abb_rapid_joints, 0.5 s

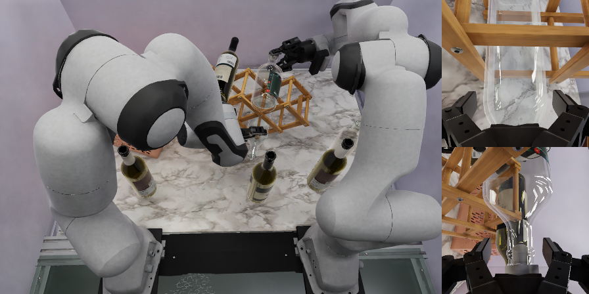R joints -3 48 -11 -84 74 63 87, 588 -163 229, -34 94 1, 0 -1 100, 60. L joints -48 17 4 -140 -148 146 54, 372 -102 75, 34 -73 -59, -17 -67 73, 85. Camera -165 40 935, 50 -2 -87, -2 -100 1
T_ROB_R: MoveAbsJ [-2.9,48.3,-10.8,-84.4,74.4,63.1,86.6], vmax, fine, tool0;
T_ROB_R: g_MoveTo 59.9;
T_ROB_L: MoveAbsJ [-47.8,17.4,3.8,-140.0,-147.5,146.1,54.2], vmax, fine, tool0;
T_ROB_L: g_MoveTo 84.9;

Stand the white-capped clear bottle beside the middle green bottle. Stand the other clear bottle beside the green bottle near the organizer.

T_ROB_R: MoveAbsJ [-2.3,45.8,-11.0,-87.9,74.0,64.2,84.2], vmax, fine, tool0;
T_ROB_R: g_MoveTo 60.0;
T_ROB_L: MoveAbsJ [-47.7,18.9,3.6,-139.0,-147.6,145.1,54.5], vmax, fine, tool0;
T_ROB_L: g_MoveTo 85.0;
